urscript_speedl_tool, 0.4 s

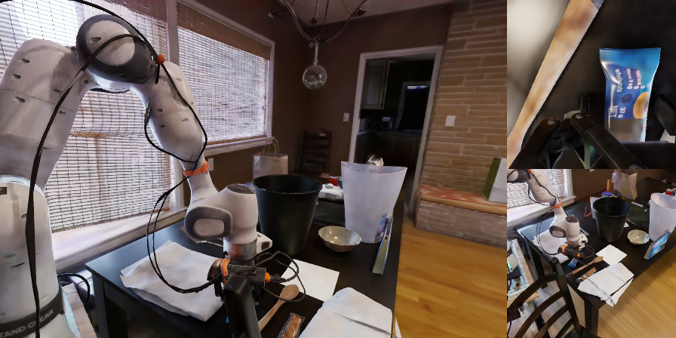R -28 526 581, 0 100 -2, -99 0 11, 67. Camera 538, 0 22 98, 100 -2 0

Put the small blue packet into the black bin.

speedl(in_tool([0.000, 0.000, -0.002, 0.00, 0.00, 0.00]), a=5)
rq_move(61)
